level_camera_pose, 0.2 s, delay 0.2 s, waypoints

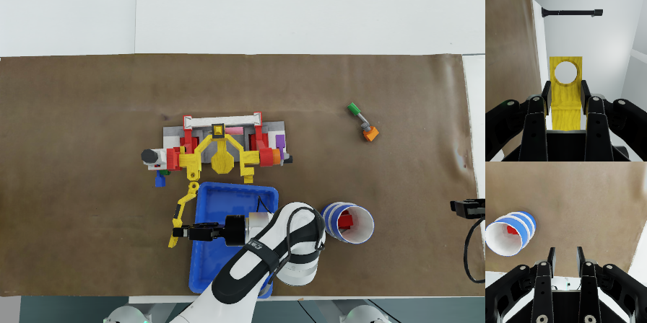R 456 551 -27, 0 100 0, 100 0 9, 31. L -158 664 -94, -100 1 -1, -1 -100 0, 36. Camera 858, 0 99 12, 100 0 0
R614638243500600500600500509031 L461666227400501499499400500036

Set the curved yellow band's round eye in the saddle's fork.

L461666228400500499500400500000
